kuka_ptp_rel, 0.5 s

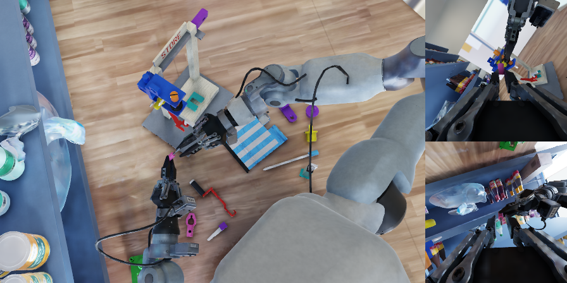R joints -32 12 -38 110 -111 -5 37, 359 -94 404, 25 93 -28, -89 33 31, 23. L joints 83 -58 2 -117 42 -9 -2, 366 -56 400, 68 -73 -1, -43 -40 -81, 12. Camera 116 44 1433, 19 -20 -96, -72 -69 0

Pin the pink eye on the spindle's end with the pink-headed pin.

R: PTP_REL {A1 -0.33, A2 -2.67, A3 0.10, A4 -0.11, A5 1.12, A6 -1.40, A7 2.33}
R: GRIP(23.7)
L: GRIP(0.0)
